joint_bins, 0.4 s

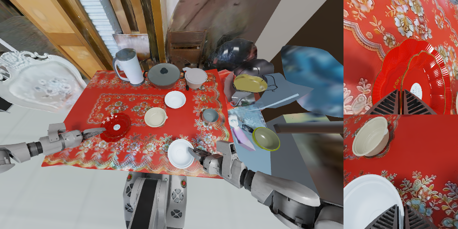R joints -65 -71 -3 -102 99 -64 6, 362 -236 95, 39 60 -70, 29 -80 -52, 7. L joints 69 64 2 -94 -138 42 37, 436 310 62, 58 -40 -71, 38 -64 67, 4. Base. Camera 283 -158 632, 46 7 -89, 9 -100 -3

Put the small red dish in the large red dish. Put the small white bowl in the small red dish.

128 128 128 128 128 128 128 16 128 127 128 128 129 128 129 0 128 128 128
